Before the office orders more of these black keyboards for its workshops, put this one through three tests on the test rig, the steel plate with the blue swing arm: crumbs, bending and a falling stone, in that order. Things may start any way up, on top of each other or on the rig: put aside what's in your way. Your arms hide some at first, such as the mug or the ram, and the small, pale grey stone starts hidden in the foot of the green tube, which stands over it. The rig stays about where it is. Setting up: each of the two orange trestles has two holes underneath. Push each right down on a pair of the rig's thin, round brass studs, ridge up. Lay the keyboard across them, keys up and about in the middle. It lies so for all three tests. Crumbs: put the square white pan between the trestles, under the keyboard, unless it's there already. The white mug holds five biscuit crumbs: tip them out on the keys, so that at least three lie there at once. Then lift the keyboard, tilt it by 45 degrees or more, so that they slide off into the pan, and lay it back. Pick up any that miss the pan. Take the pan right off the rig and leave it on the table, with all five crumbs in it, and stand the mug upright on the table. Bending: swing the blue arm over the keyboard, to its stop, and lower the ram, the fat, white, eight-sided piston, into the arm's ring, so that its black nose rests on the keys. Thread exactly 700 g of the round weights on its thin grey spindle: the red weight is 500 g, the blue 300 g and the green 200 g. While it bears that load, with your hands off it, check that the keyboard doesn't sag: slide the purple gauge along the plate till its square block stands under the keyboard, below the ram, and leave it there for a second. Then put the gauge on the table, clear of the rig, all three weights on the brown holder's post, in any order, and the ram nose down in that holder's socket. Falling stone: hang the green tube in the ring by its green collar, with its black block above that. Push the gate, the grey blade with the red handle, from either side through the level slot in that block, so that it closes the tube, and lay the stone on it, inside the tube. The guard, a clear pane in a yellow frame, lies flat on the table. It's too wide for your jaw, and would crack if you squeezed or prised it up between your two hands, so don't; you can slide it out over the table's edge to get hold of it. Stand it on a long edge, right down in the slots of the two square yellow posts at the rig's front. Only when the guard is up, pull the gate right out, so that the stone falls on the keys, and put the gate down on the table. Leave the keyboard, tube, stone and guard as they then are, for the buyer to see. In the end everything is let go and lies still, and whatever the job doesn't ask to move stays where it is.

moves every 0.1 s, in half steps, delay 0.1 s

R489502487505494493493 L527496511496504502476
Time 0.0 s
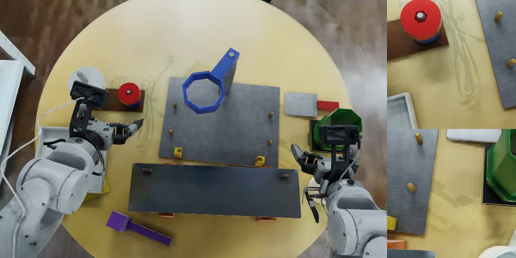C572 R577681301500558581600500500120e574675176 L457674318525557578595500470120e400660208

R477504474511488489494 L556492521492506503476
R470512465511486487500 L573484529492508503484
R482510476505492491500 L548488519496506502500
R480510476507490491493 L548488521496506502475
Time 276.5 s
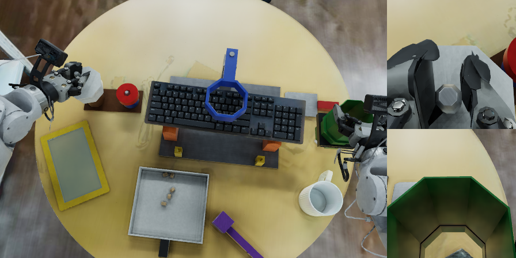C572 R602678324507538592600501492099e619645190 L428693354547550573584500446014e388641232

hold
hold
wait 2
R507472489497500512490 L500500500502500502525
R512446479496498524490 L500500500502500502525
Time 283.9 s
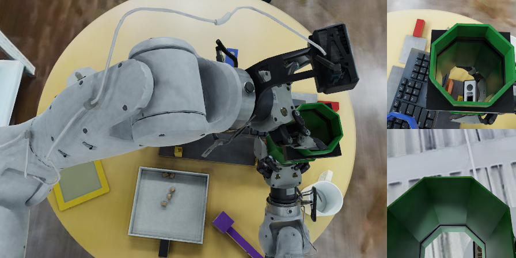C572 R550660302495454588401493490099e545674169 L549608294584552517514509401113e433619272

R496500500 L521492488500506500500
L517494490
L515496493
L513496493500504500500
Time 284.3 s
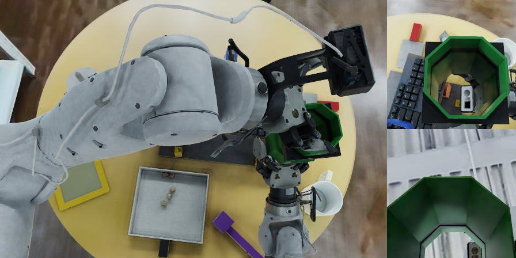C572 R550660302494454588401494490099e547674169 L553607292584552515512509401113e435618273

L513496493
L513496493e504484504
L511496493e500484504
L502498500
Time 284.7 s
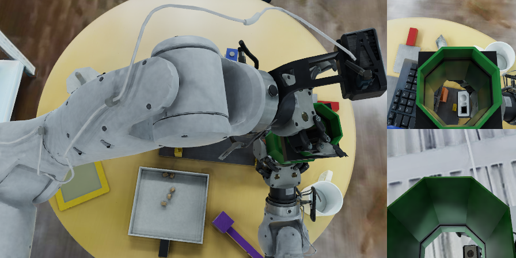C572 R550660302494453588401493490099e547674169 L555606291585552513510509401113e437616273

hold
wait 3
L508526501
L516550502502500498500
L512544501
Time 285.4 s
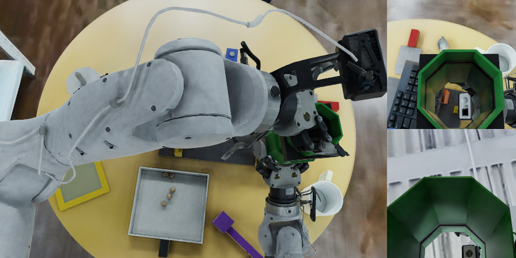C572 R550660302494453588401493490099e547674169 L557608292585551514511510401113e436616273

L510540497500502500505
L512536501500500498505
L510538499
L508530499
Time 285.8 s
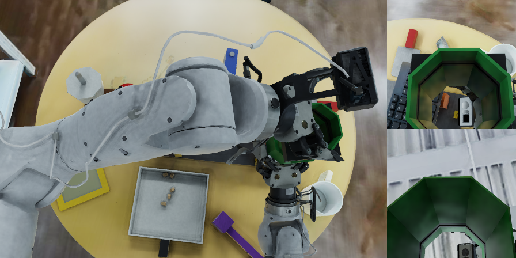C572 R550660302494453588401493490099e547674169 L559616292585550514511510401117e436621272

L508526499
L508524497
L506516497
L506514497
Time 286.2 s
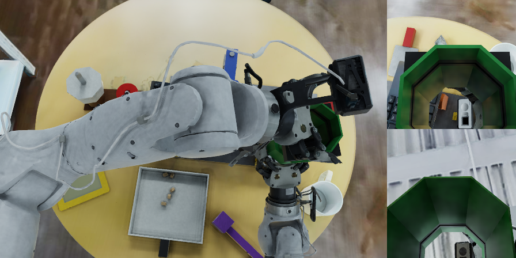C572 R550660302494453588401493490099e547674169 L560620292585550515511510401117e436623271

L506514499
L506516497
L506516497
L506514497
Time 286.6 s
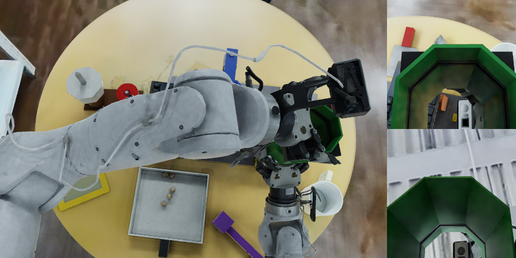C572 R550660302494453588401493490099e547674169 L561623292585550515511510401117e436624271

L504510498500502500460
L502504498500502500460
L500502498500500500460
L500502500500500500460
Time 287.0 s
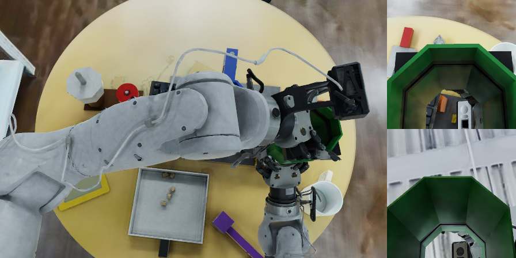C572 R550660302494454588401493490099e547674169 L561624292585550514511510401100e436625271

L500502500500500500460
L500502500500500500460
hold
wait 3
R500498498500500500522
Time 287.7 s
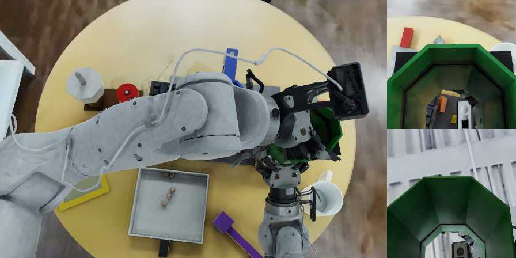C572 R550660302494454588401493490099e547674169 L561624292585550514511510401100e436625270

R500498498500500500522
R500498500500500500519
R500504500
R500504500 L502496500
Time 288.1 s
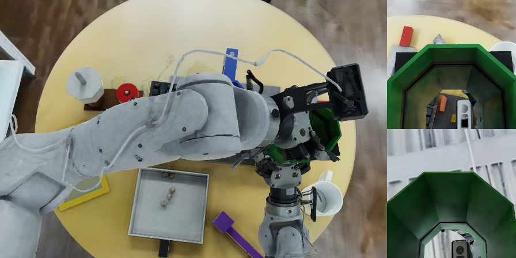C572 R550660302494453588401494490119e547674169 L561625292585550514511510401101e437625270

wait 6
R499508494 L499478508
R501516488 L496456516
R498522480499498488500 L480460540500490498490
R496522474498496476500 L465480556500482496490
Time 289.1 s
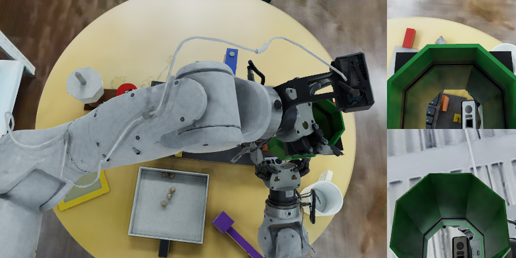C572 R549662300492454588401496489119e549674167 L560619295585550515512509401101e436623271

R496514478497496470496 L452508563498476498490
R496504484499496468500 L451518559496476498490
R497500490500496476500 L464518542498482498490
R497500490500496476500 L464518542498482498490
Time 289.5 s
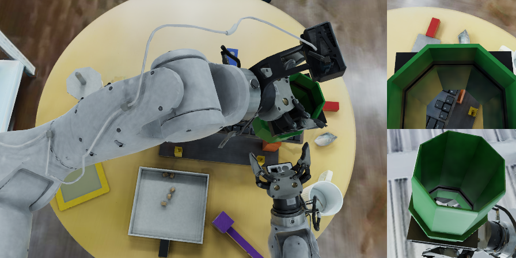C572 R548664296480458588402515486116e555674164 L552621307583549528528508404101e431624270

R495500490499494470500 L458520548496480496490
R497500492500496476500 L464518544498482498490
R499500492500496476494 L464520542498482498490
R497502492499496470494 L458520546498480498490
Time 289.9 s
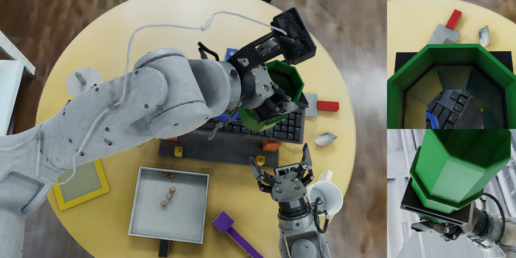C572 R547665294470463588407533482114e561674162 L545623315580548537539505408101e427626269

R499500494500496476500 L462520544498482498490
R502500496500496476500 L462518544498482498490e489520489
R502504498499496470500 L457520550496478498490e489522487
R506500499502498476500 L464520542496482498490
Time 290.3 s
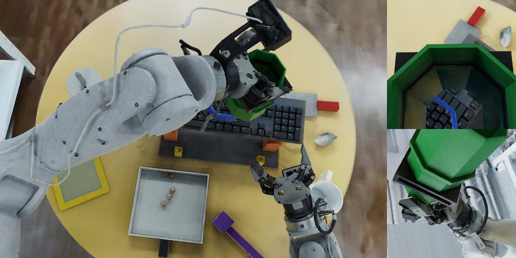C572 R546666294462469587414547479110e566673161 L538626323575548546550504414101e424628267

R508502503501496474493 L464524542498482498490
R511504507501496466493 L458530548498480496490
R511500507502498476495 L467526535496484498490
R513500511502496476500 L483534516498492500490
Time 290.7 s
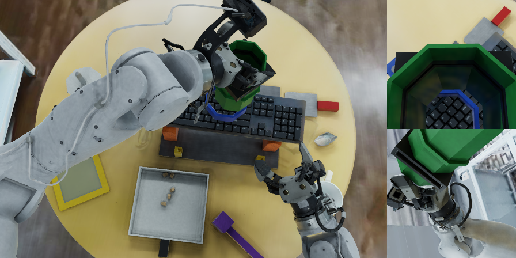C572 R547667294454478586426563477104e573672162 L531631332570547554561501421101e422631265

R517508514501496468500 L493544507
R530508523502496460494e541498526 L494538503
R531510527500496460494 L496520500
R539508532502498462492
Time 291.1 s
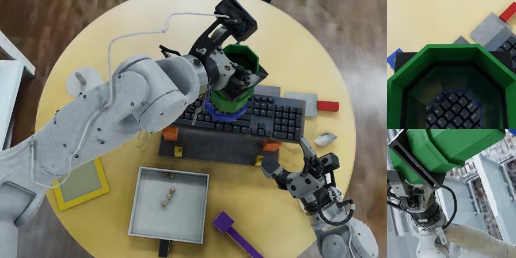C572 R552670298447491584446580474099e582671166 L530637333568548555563501422101e420633264

R542512536502496462495
R544514538502496462494
R544514540502496462500
R542516540502496460495
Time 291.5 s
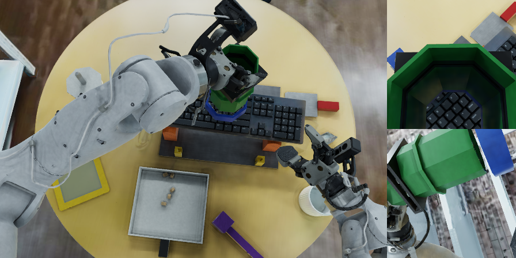C572 R559673304445504583468591474092e590669173 L529637333568548555563501422101e420633264

R544518540502496460500
R544518540502496462500
R544520540500496462500
R544520540500496462500
